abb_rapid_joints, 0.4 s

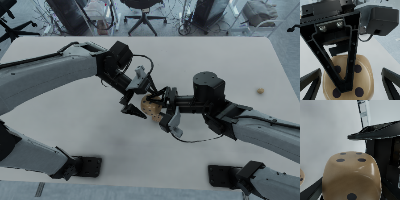R joints 38 83 36 20 -43 -95, 223 11 145, 9 93 -34, 28 31 91, 60. L joints -29 103 74 -58 62 78, 221 22 155, -40 -79 -47, -91 38 13, 98. Camera 64 1 551, 40 5 -92, 6 -100 -3
T_ROB_R: MoveAbsJ [38.4,83.4,35.5,20.3,-42.6,-95.0], vmax, fine, tool0;
T_ROB_R: g_MoveTo 60.2;
T_ROB_L: MoveAbsJ [-28.5,103.3,74.1,-57.7,62.2,78.0], vmax, fine, tool0;
T_ROB_L: g_MoveTo 98.2;

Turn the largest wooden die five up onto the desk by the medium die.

T_ROB_R: MoveAbsJ [38.3,83.6,35.7,22.3,-42.6,-95.3], vmax, fine, tool0;
T_ROB_R: g_MoveTo 20.1;
T_ROB_L: MoveAbsJ [-28.9,102.5,72.1,-53.9,63.6,74.6], vmax, fine, tool0;
